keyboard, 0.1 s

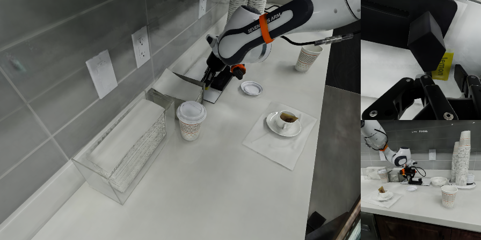R 99 557 712, -36 93 9, -27 -1 -96, 35. Camera 576, 0 74 67, 100 -1 0

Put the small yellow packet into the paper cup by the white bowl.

-
